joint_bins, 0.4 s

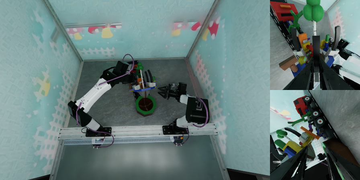R joints -10 87 29 12 -69 65, 303 -198 103, 41 87 -26, -40 -9 -91, 45. L joints -39 91 93 -48 14 -37, 311 1 270, 36 -62 -70, -25 -78 57, 12. Camera -148 6 953, 48 0 -88, -2 -100 -1

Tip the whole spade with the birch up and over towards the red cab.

128 128 128 128 128 128 123 152 171 184 86 164 131 0
